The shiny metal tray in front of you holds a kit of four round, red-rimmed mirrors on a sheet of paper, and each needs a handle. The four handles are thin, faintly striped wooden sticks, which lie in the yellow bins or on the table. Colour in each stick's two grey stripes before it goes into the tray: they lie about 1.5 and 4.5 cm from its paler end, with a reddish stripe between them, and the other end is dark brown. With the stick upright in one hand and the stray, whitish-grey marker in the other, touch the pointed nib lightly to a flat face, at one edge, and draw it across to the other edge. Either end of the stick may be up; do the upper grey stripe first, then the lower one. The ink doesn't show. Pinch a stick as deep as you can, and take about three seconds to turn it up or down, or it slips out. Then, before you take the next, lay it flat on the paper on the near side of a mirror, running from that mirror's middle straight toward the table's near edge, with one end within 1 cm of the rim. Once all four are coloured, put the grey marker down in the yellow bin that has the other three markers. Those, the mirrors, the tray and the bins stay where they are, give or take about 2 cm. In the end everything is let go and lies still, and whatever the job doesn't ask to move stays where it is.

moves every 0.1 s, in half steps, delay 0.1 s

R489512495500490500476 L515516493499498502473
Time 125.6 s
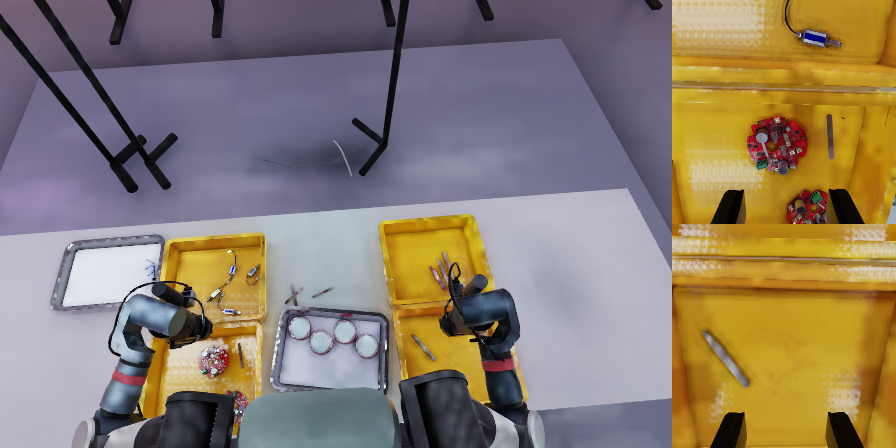C561 R581786322502600507599497511045e588741255 L398782316507600507599492512045e381733250

R478524489502478501476 L529532486498494503473
R461542479500462503488e522478469 L556558473495492504486e505506493
R448556473500452503500e529470469 L572576468492488504500e508510496
R447560467500448503500 L575582460491490506500
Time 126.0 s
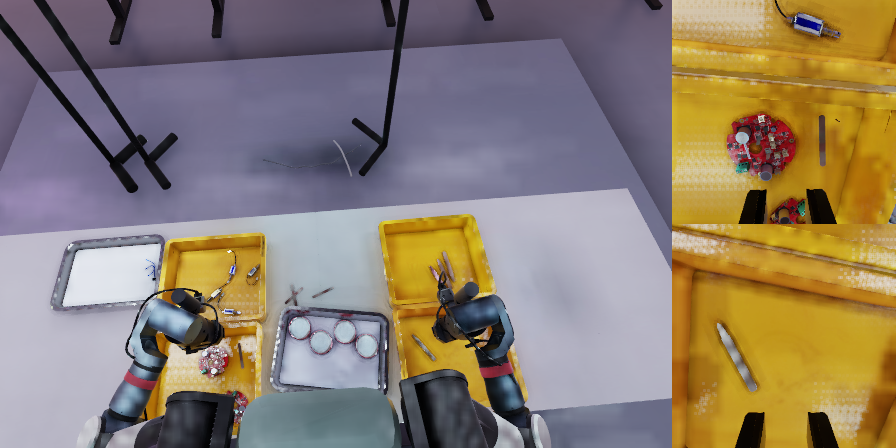C561 R573794319498600509593499537022e590740252 L407793312503600504598497520020e383736249

R446560469499448504500 L579578465495490504500
R459548476499462502500 L566560473496492502500
R471536479500478500500 L548546480496496499500e513512509
R485518490500490500500 L523522492e497498510
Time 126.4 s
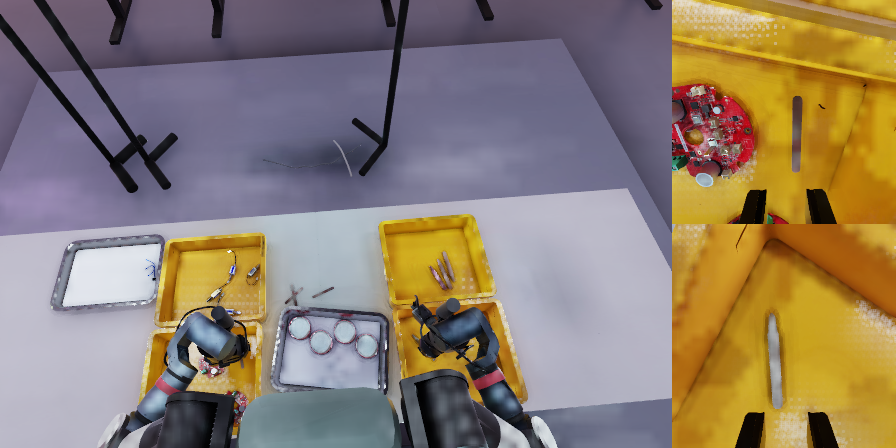C561 R564804314494599509579499562022e591738248 L421806306501600501597499526020e389741249

R496506495e506494502 L502506497
Re508494506
hold
hold
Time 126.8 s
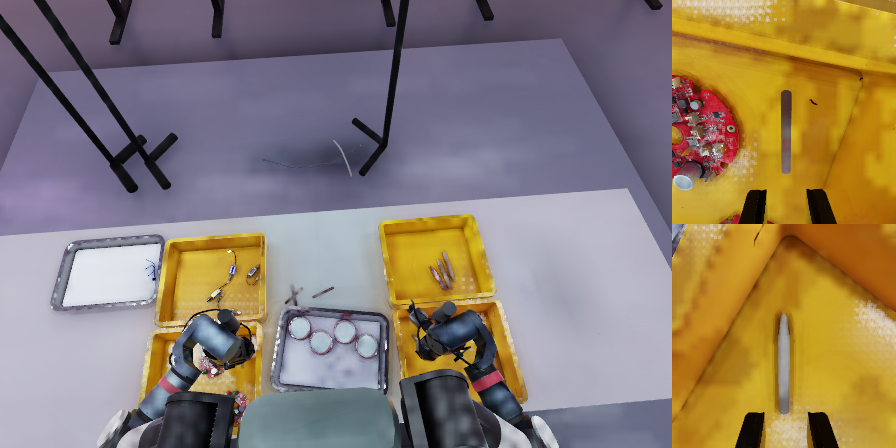C561 R564804314494599508578500562022e591738249 L421807306501600500597499526020e389741250

hold
R490524510 L500518503
R482548519 L501538506
R481558516 L502546504
R487560511 L500546503
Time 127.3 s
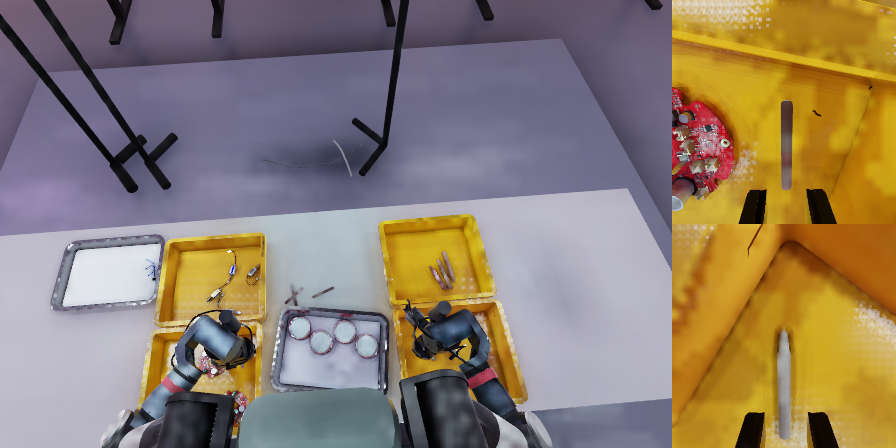C561 R561813316494599508578500562022e588740251 L421813307500600500597500526020e390742250

R495538504 L502530501
R497516500 L501514498
R499508502 L502508501
R498506499 L501506498
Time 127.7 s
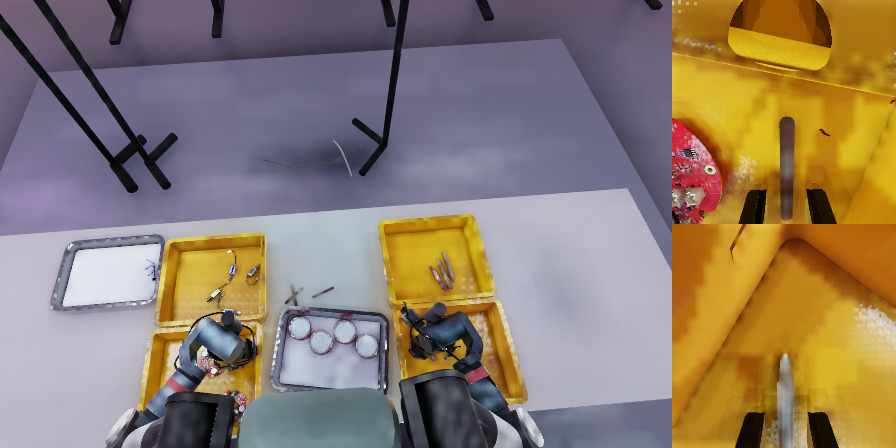C561 R561818317494599508578500562022e586742252 L421818307500600500597500526020e391743250

R500504500 L503504500
L500504500
hold
hold
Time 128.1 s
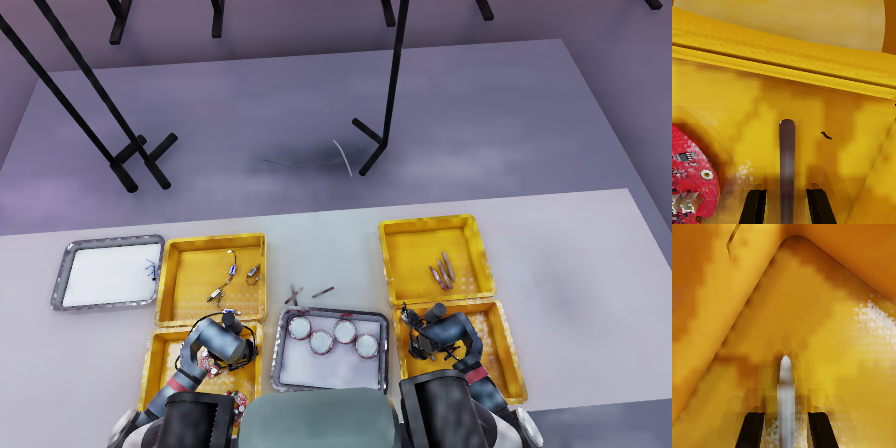C561 R561818317494599508578500562022e586743252 L421818307501600500597499526020e392743250

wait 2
R500504500 L500502500
R500504500 L500504500
L501502498
hold
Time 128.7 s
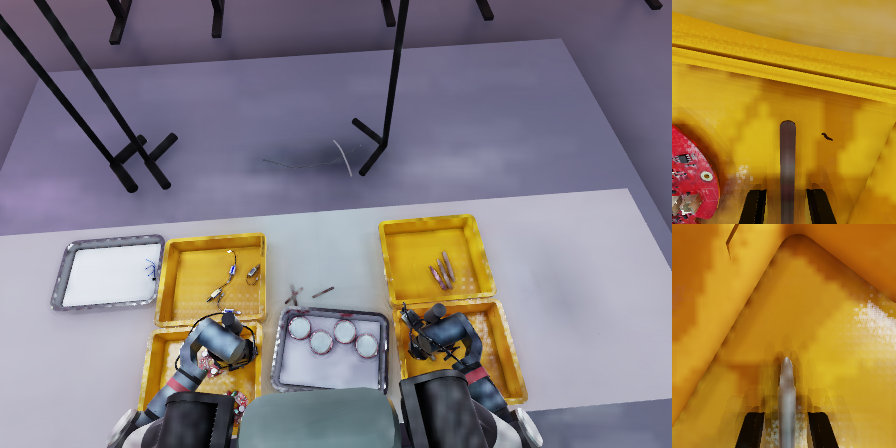C561 R561819317494599508578500562022e586743252 L421819307500600500597499526020e392743250

hold
hold
R500502500
R500504500
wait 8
R500502500499502502478 L501502498499500502481
R500502500499502502478 L501502498499500502481
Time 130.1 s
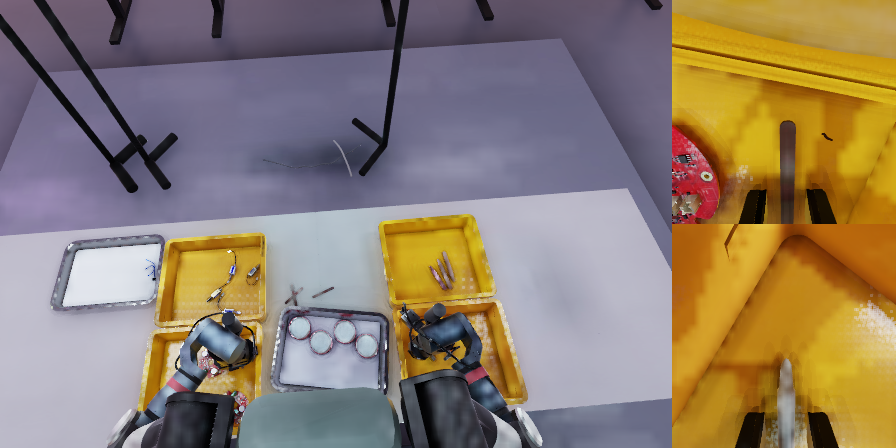C561 R560819317493599508578501562010e586743252 L421818307500600500597500525007e392743250

R503502500500500500491 L503502500500500500494
R503500500500500500491 L501502498500500500494
R503500500500502500491 L501502498500500500494
hold
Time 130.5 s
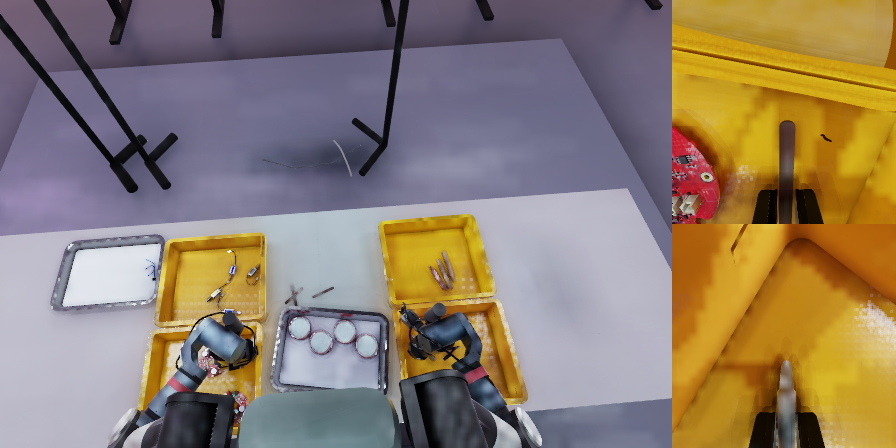C561 R560819317493599508578501562010e586743252 L421818307500600500597500525007e391743250

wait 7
R503486500 L501488498
R501472498 L501474498
R493450507 L498444499
R485438514 L498424499
R474436523503488500491 L514422508502492494494
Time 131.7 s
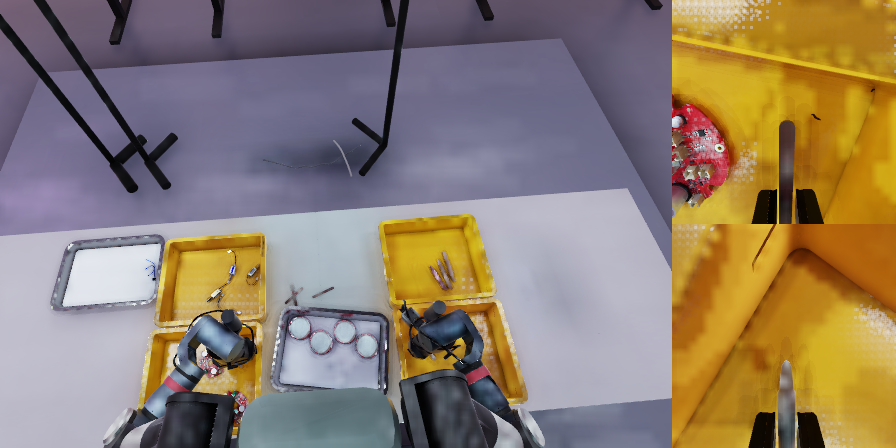C561 R559811317493599507579501562010e587742254 L421808306500600500597500525007e390742251

R467440526506478499491 L530426516502486487494e479482522
R459446530507470497491 L548454526503480478494e489490522
R455452529507464497491 L554482531505476476494
R451454531508462499491e516482560 L562494529501472471494
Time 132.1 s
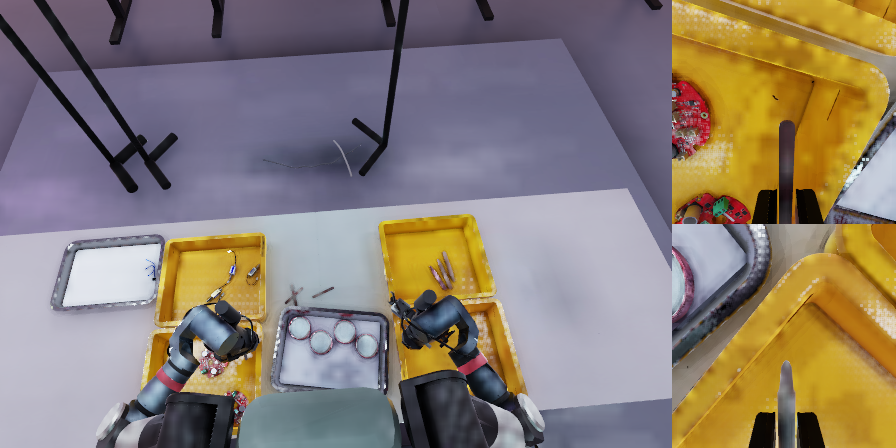C561 R551800323493599510564497577010e589741262 L430799311514599502591486539007e389741254

R452456533508462499491e515478565 L564494531499472470494
R451460534508462499491 L561492531498472472494e517512510
R449462535508462499491 L562492529496474470494e515510510
R447462533508462499491 L558492526495476472494
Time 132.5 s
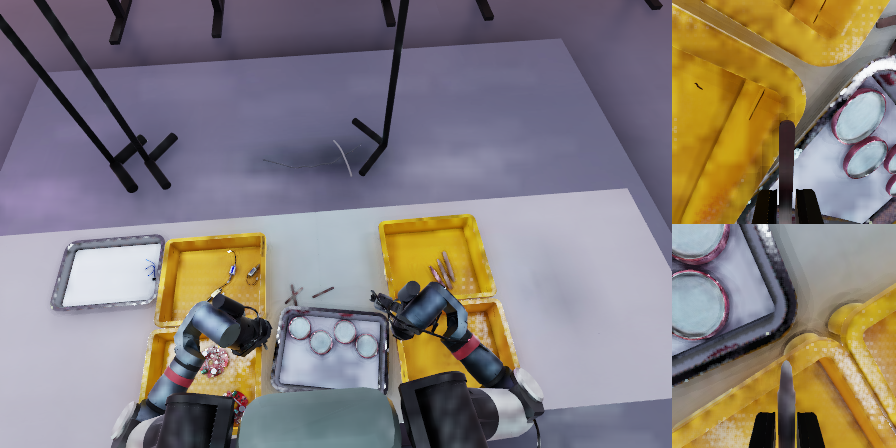C561 R540792330491599514540491591010e589738275 L443797317534594506576469557007e394745255

R447462536508464499491e499472570 L559490527494474471494
R446462535507464500491e501466572 L558488529492474470494
R452462537507462500491 L558486529492476470494
R449464535508462503491 L555484529490476469494
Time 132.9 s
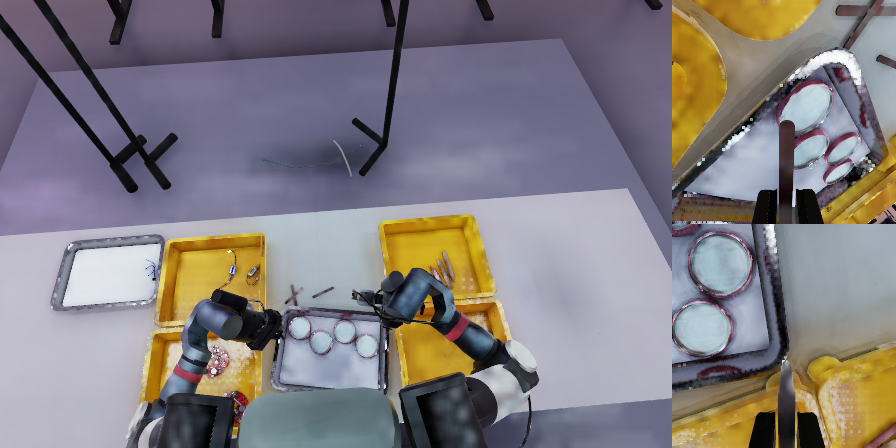C561 R529784337486598516513486598010e587734288 L456795322552585509556458571007e400749256

R449464535508464503491 L554482528489476468494
R445464532508464503491e484470557 L551478529489476468494
R445464532508464503491e484466557 L551476529486478468494
R450464536508464503491 L548472529484480467494
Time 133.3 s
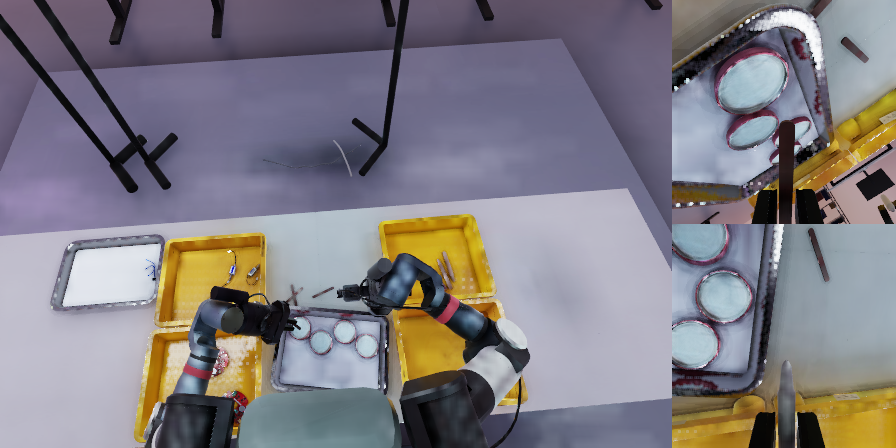C561 R518777344480597517486481597010e583730298 L467791328569572512532455583007e407752258

R449464535507464505491 L546470528484480467494
R447464533504466505491 L542468527483480468494
R448464532504468505491 L540468526483482466494
R457470526503482502491e479464539 L536466528481484465494
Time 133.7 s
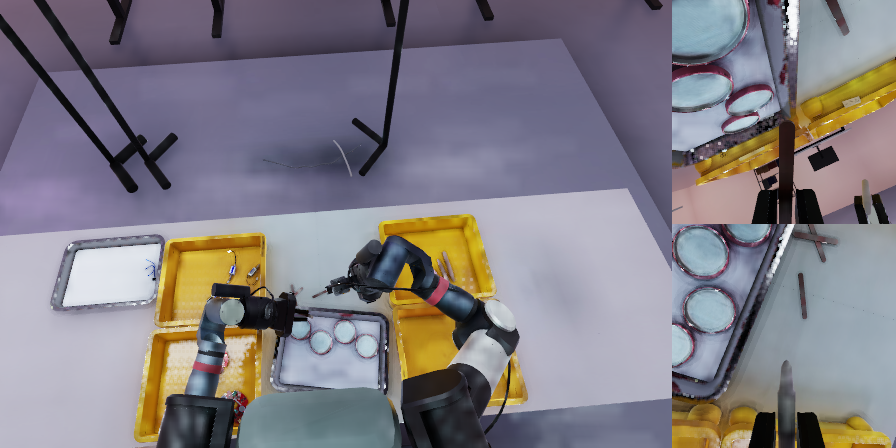C561 R507770351473595514462476589010e578725307 L476785333583554514510461592007e414754260

R467478519e486464534 L533466526478486465494
R487488511 L530462526478486465494
R496494502 L528462527478488465494e505498518
L523460526478490465494e497494522
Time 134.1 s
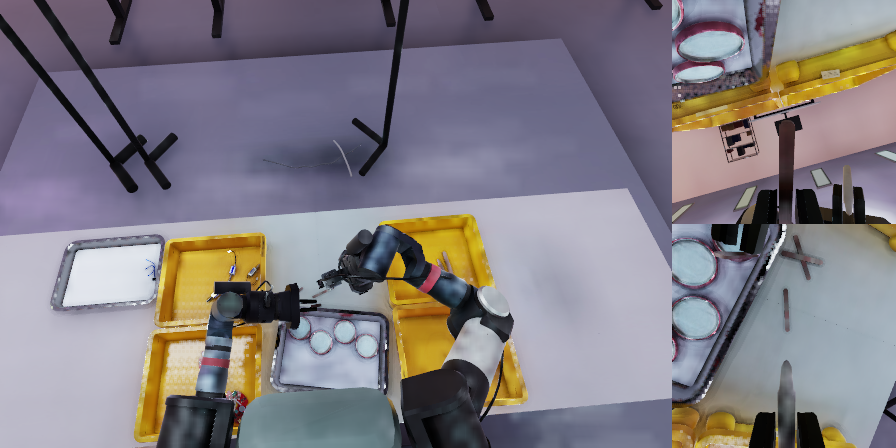C561 R503767353473595514461475588010e575721312 L483777338593533516491477597007e419755264

L518464523476492468494
Re511482505 L515466520479494471494
Re511480505 L512466518481496472494
R504500501 L506474512485496480494e492496511
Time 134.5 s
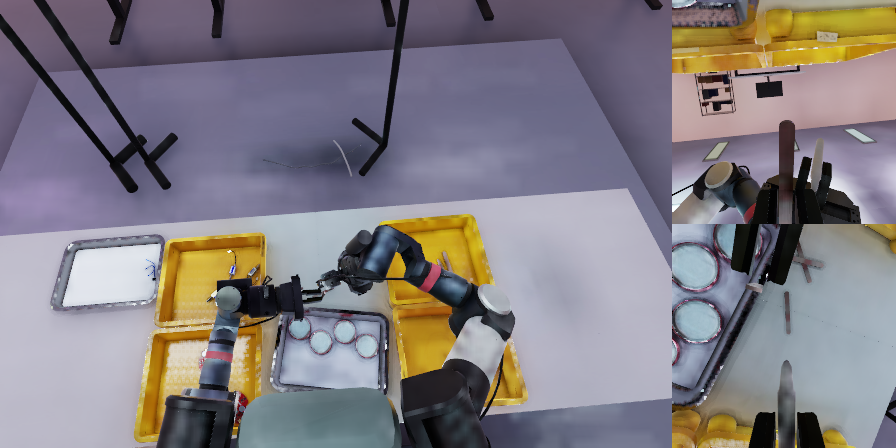C561 R503767353473595514461475589010e575719313 L486770342598514517484495599007e420754267

L504482508492498487494e484494508
L500496503
hold
hold
